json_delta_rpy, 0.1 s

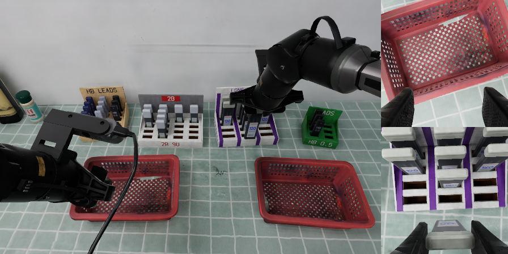R 444 -120 150, 42 3 -91, 3 -100 -1, 30. L 236 193 195, 45 -14 -88, -30 -95 -1, 49. Camera 18 26 553, 68 1 -73, 0 -100 -2

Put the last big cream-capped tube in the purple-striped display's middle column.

{"right": {"grip": 0.12}, "left": {"position": {"x": -0.5, "y": 0.3, "z": 0.3}, "rotation": {"roll": 0.1, "pitch": 0.0, "yaw": -0.1}}}
